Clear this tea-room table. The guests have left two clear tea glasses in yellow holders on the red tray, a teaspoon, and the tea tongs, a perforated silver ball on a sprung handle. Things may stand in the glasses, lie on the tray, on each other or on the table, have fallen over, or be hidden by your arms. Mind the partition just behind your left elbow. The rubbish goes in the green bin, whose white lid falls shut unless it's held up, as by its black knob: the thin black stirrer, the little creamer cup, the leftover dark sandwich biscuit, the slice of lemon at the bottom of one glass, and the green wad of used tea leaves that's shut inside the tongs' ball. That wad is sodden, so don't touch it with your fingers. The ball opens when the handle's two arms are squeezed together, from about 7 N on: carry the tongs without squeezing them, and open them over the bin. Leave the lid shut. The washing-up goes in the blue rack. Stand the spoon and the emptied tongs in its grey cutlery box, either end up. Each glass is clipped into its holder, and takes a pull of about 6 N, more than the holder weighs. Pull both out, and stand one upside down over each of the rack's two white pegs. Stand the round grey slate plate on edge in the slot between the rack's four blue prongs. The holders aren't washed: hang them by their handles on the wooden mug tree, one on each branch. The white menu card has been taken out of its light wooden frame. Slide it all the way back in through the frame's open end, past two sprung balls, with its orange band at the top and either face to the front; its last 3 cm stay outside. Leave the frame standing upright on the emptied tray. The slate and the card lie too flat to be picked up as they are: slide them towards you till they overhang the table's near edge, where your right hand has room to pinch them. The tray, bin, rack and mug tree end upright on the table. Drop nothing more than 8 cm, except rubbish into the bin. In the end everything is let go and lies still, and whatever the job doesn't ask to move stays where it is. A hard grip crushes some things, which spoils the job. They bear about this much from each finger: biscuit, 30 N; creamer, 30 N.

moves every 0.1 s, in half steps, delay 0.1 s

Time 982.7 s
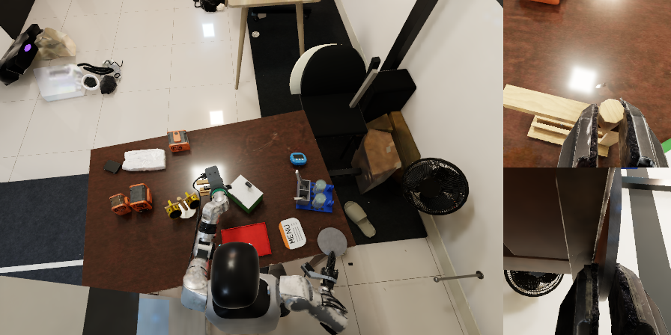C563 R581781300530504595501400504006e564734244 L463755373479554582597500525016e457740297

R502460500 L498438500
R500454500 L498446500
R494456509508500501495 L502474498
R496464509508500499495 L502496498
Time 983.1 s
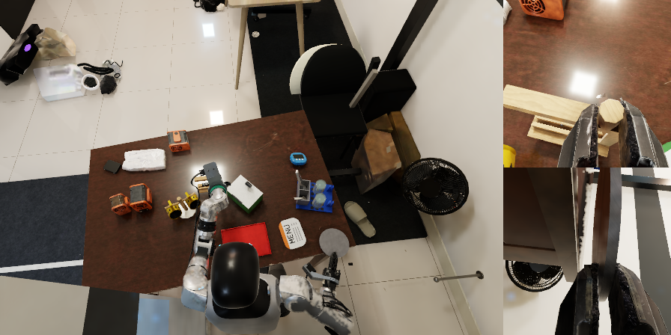C563 R582777299531508595501400508006e566730242 L462748373478553582597501525016e457738299

R497470508506498499495 L504496501
R499470506507498497495 L504496501
R499470506506498499495 L504496501
R499474506508500499495 L504496501
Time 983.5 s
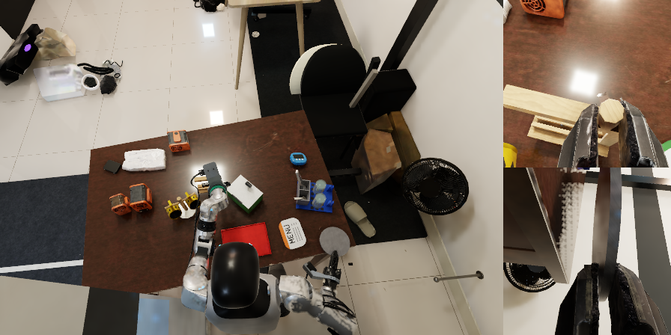C563 R582774299531508595501400509006e567728241 L463747373479553582597500525016e457738299

R497480506508498499495e497498491 L502496500
R497486506507498497495
R497486506507498497495
R495486507507496497495
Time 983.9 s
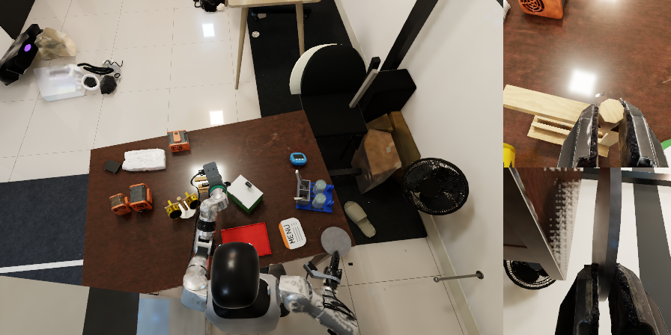C563 R583773299533508594502400508006e567727240 L463747373479553582597500525016e457738299

R495488505507496497495
R495490503506498499495
R498494502
R500496500
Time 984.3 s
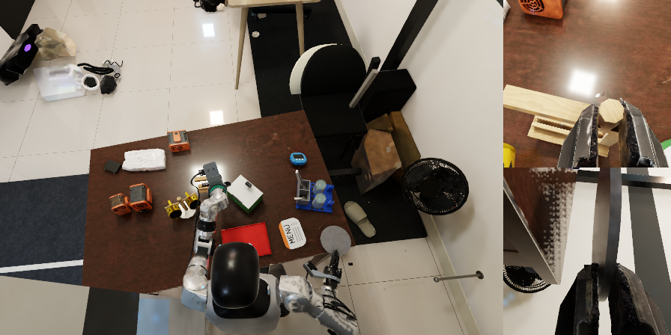C563 R582772300532506595501400506006e567727240 L463747373479553582597500525016e457738299

hold
hold
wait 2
R502484525501502514495 L499500496500516502490
R503468549503506529495 L497498491499530504490
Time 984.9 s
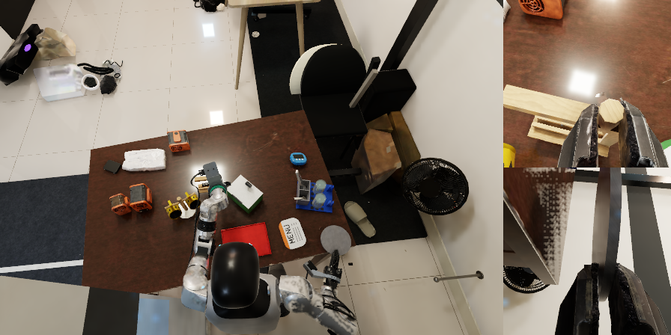C563 R582771300531505595501400505006e567727240 L463747373480553582597500524016e456738299

R504472545503508529495 L500498490499528504490
R507470550504510531495 L506500489499532504490
R508466556504510535495 L504502487499538504490
R508468548503508529495 L496502489499528506490
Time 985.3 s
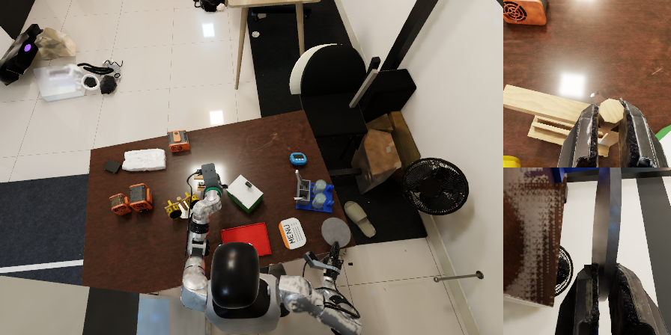C563 R583766309534510594520402503006e569724242 L461746371495552585600502505016e449738298

R505464552504508531495 L504502487497532504490
R508462558506510536495 L506502487498538502490
R507466550505508529495 L496502489497528504490
R506464554506508532495 L502506486498532502490
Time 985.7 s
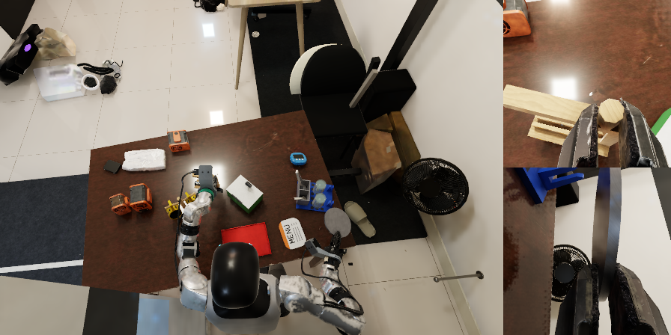C563 R583761316536514592536407501006e571721244 L461745369508552585599504488016e442736296

R506464558503508537495 L505506483498538502490
R504456566506508544495 L493502481499542504490
R505456564506508548495 L502502478500546502490
R503460560506508548495 L500506478500546500490
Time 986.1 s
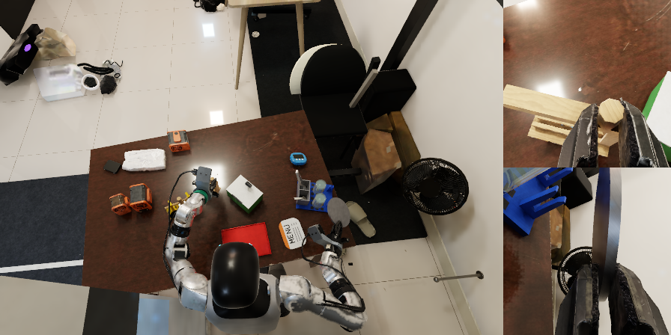C563 R584756326536522590558419497006e573721248 L463746365531553579592504461016e433732293

R502460557506508548495 L496508477500544500490
R499466553504506547495 L496508477498544500490
R497468548504506547495 L494508475498544500490
R498472542504504547495 L492510474498542500490
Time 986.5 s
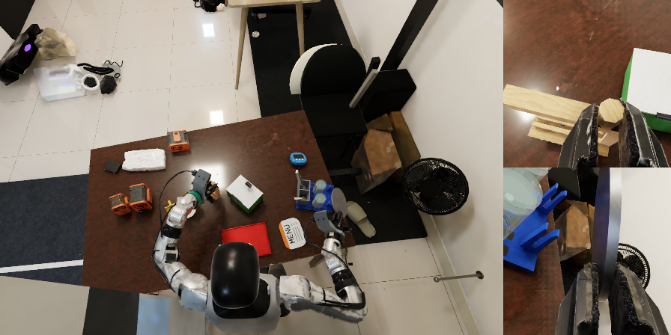C563 R584752334534530589576435493006e574721252 L463747361550554568579503439016e427728290

R501474539502504547495 L492506474500542498490
R501476537502504547495 L492506474502542498490
R499474538504504547495e499512530 L491506474502542500490
R497474538504504547495e498512532 L488506475500540500490
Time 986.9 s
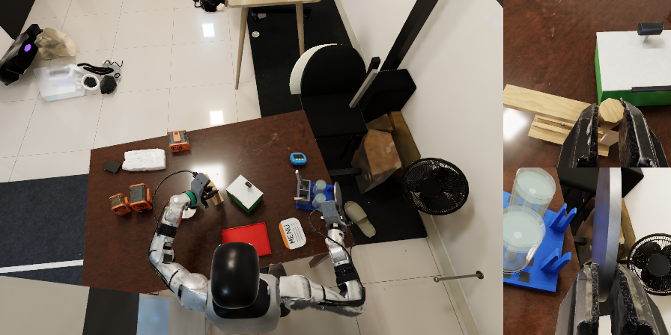C563 R583750340526541587592461491006e574723257 L465749354570553548557500417016e425725290

R497472538503504549495 L486506477500538500490
R498474536503504549495 L485514483500528500490
R498474536503504549495 L488520488500518500490
R497488530505502538495 L489522496500508500490
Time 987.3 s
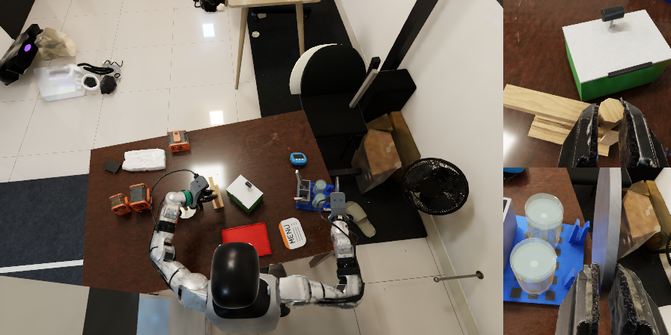C563 R582749345518547586598484488006e574724261 L465751351578553533540500408016e426725291

R498504522505500527495 L487520502
R497502516506498513495 L487516504
R496490513507498507495 L487512504
R494484511508498503495 L487508504
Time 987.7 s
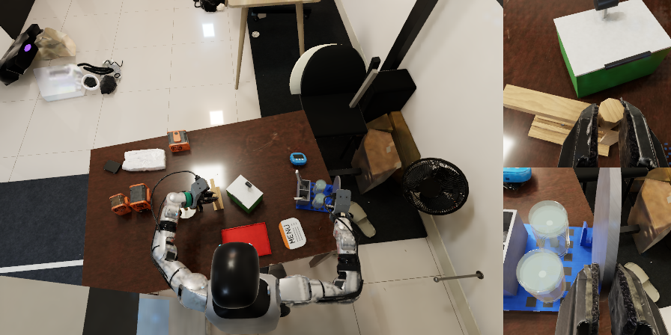C563 R583751347513550586599498486006e573725264 L464754350579554531536500407016e427726292

R494484511508498503495 L489504504
R492484511506496503495 L487502504500494500520
R494482509506496503495 L489500504500496500520
R496482509506498501495 L489500502500496500515
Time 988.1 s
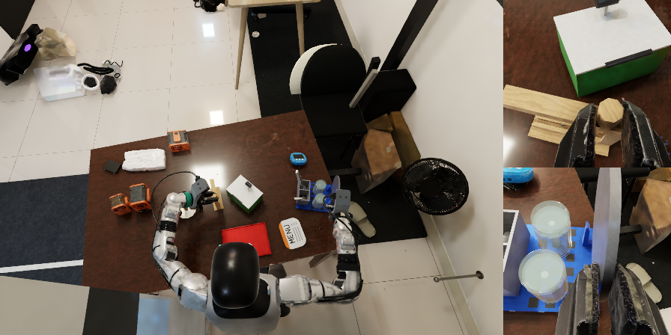C563 R582751347512549586599499487006e573726264 L465755350579553530536500407033e427726292

R501484506 L487500504
R501486506 L489500504
R501490504 L491500503
R500494502 L494500501
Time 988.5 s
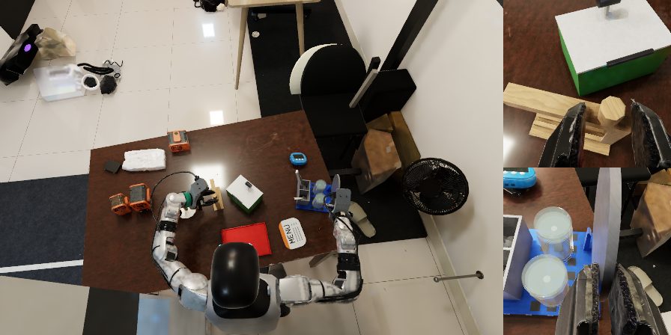C563 R582749348512548587599499487006e573725265 L464755351579553531537500407034e427726291

L473484491
L451468481
L460472483
L500454500503490494500
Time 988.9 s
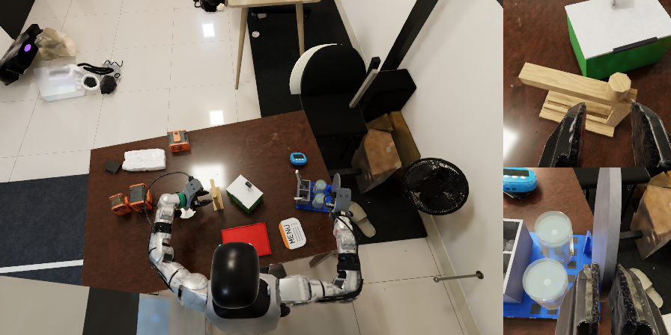C563 R582749348512547587599499487006e573725265 L456752349577555533539501408034e424724289

L526438515503480492500
L531424520503472492500
L535422523504468491500
L535420523504464491500
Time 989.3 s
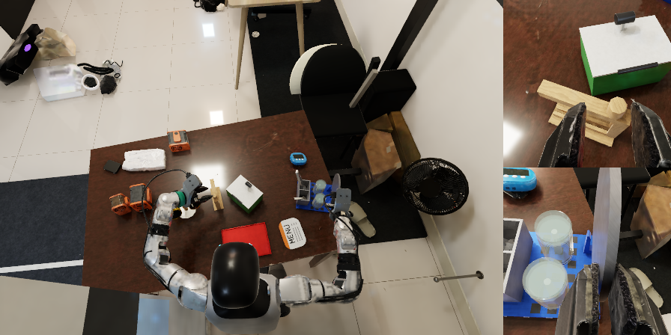C563 R582749348512547587599499487006e573725265 L460742352573552545552502415034e422722288

L527436517503472492500
L521452510503468494500
L519464508503462494500
L515482495503456492500
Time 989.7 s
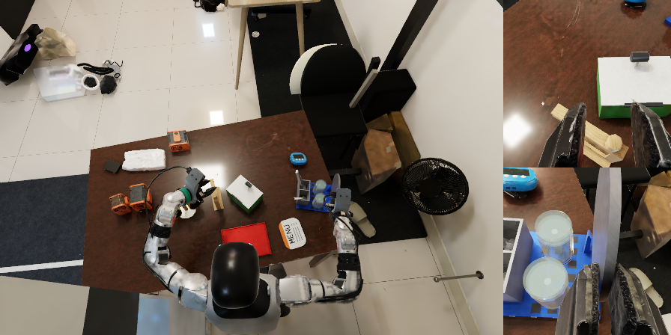C563 R582749348512547587599499487006e573725265 L464733355562549561569503428034e423722289

L506502487503454494500
L500516480505454495500
L498516479507454495500
L496520479507454497500
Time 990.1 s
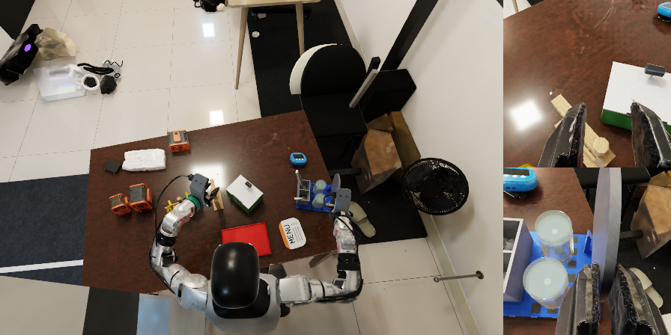C563 R582749348512547587599499487006e573725265 L465735353546547575585501447034e426730288

L494522479505454497500
L494526479504454499500
L494528477504454499500
L498528477504456499500e540544473
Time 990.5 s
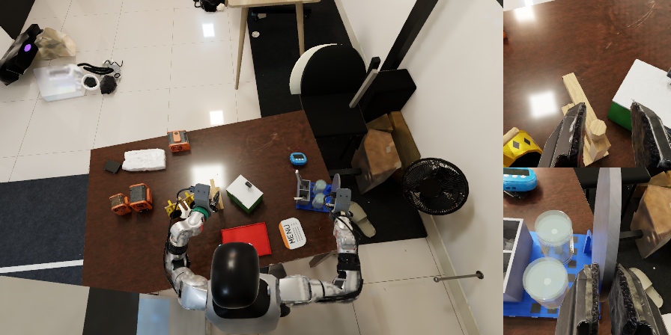C563 R582749348512547587599499487006e573725265 L464741350520544588597501477034e435743284

L500528476504456499500e538540470
L507520483502474498500
L511518486502476498500
L502518486504474501500
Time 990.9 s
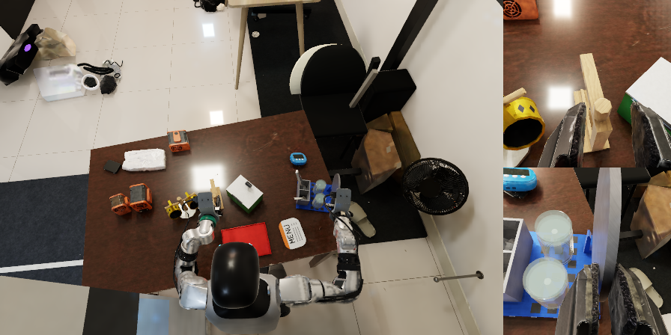C563 R582749348512547587599499487006e573725265 L463744347503543590600500497034e441748281

L507522483502474498500
L506512489504484501500
L508508491502488500500
L508510489502486500500
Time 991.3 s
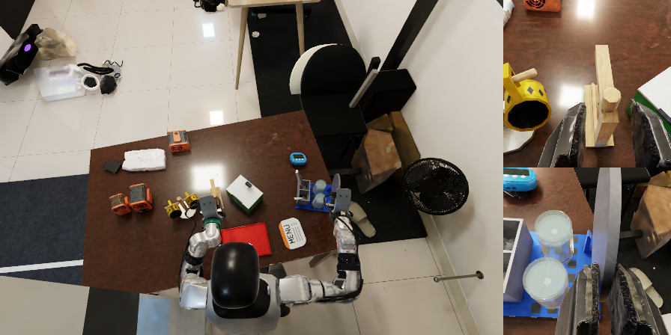C563 R582749348512547587599499487006e573725265 L462747346489541590599500512034e446752278

L510516488502484498500
L511516486502482498500
L510512488502486498500
L512508492502492498500
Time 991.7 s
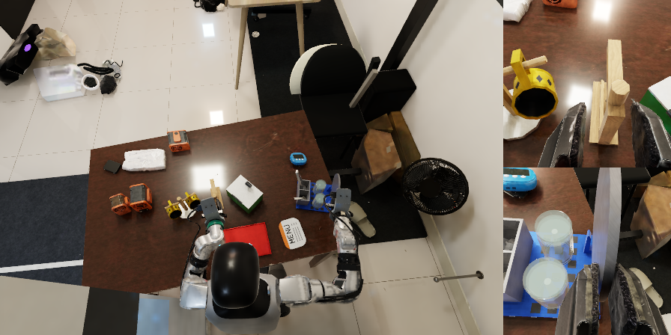C563 R582749348512547587599499487006e573725265 L462749344480541589597499523034e448753276

L511504494
L513504496
L515504497
L515504497
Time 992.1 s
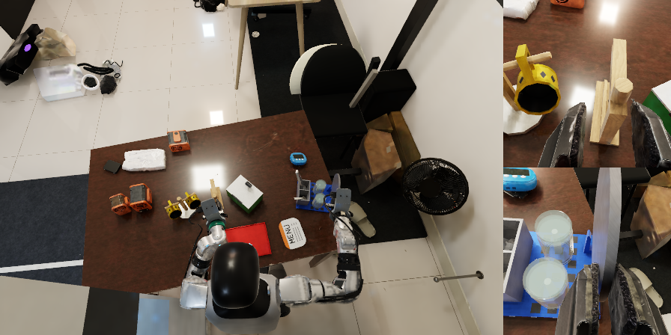C563 R582749348512547587599499487006e573725265 L462750344476540589597499526034e449754275

L511502496
L507500497
hold
hold
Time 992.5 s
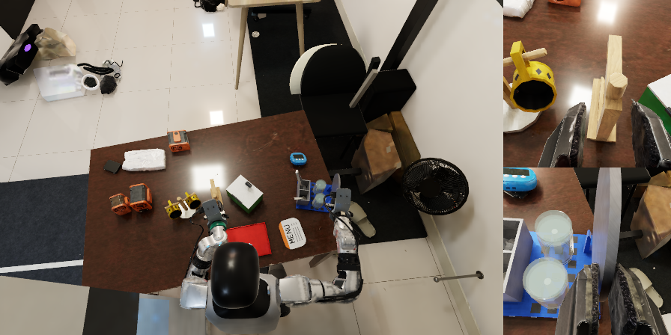C563 R582749348512547587599499487006e573725265 L463750344478540589597499525034e450754275

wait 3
R500504502
R499508504
R501512504
R502518502
R502520500
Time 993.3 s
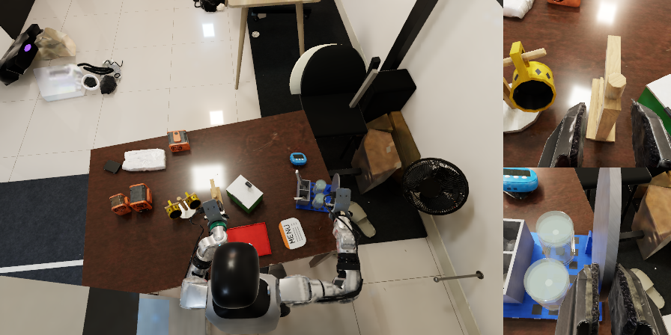C563 R582750348512547587599500487006e573726265 L463750344478540589597499525034e450754275

R500520500
R500520500
R502522500
R502522500
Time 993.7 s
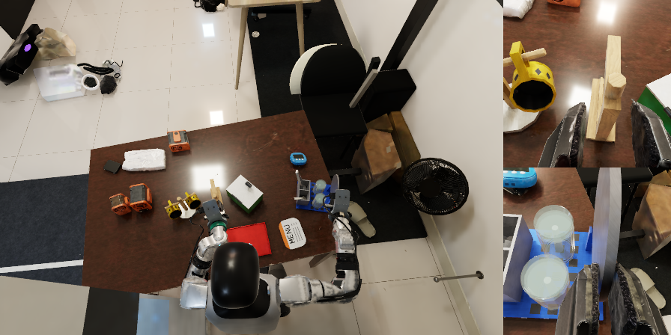C563 R582752348512547587599500487006e572727265 L463750344478540589597499525034e450754275

R502522500
R500520502
R500518502
R500518502
